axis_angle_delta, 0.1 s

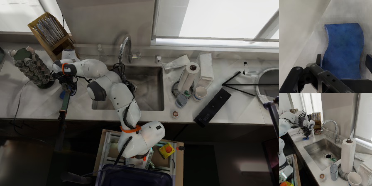R 329 630 29, -51 14 -85, 25 97 0, 80. Camera -188 -7 1278, 43 6 -90, 18 -98 2

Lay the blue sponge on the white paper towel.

position: 0.2 -0.2 0.4; rotation: 0.15 -0.63 -0.77 0.1; gripper: 8.8
